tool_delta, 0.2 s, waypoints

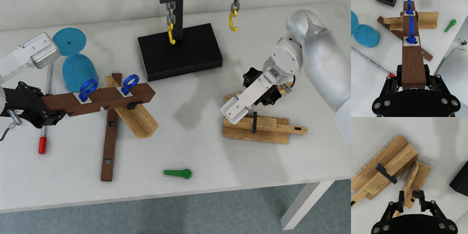R 176 956 539, -17 97 17, -71 -24 67, 25. L -224 783 417, 45 82 36, 61 1 -79, 34. Camera 1040, 0 89 45, 100 0 0

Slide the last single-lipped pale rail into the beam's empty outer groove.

R500499504500500500501 L501500500500500500466
